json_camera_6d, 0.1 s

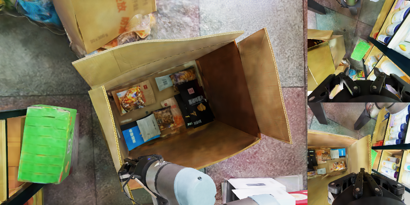R -79 183 668, -53 5 85, -81 26 -52, 0. L -375 422 512, -25 -43 87, -93 36 -9, 87. Camera 1352, 8 2 -100
{"right": {"position": [-0.079, 0.183, 0.668], "rotation": [0.249, 0.964, 0.097, -0.811, 0.263, -0.522], "gripper": 0.000}, "left": {"position": [-0.375, 0.422, 0.512], "rotation": [0.271, 0.831, 0.486, -0.931, 0.355, -0.087], "gripper": 0.087}}

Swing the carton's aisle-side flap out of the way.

{"right": {"position": [-0.083, 0.183, 0.666], "rotation": [0.251, 0.963, 0.094, -0.820, 0.263, -0.509], "gripper": 0.000}, "left": {"position": [-0.375, 0.422, 0.512], "rotation": [0.271, 0.831, 0.486, -0.931, 0.355, -0.087], "gripper": 0.087}}
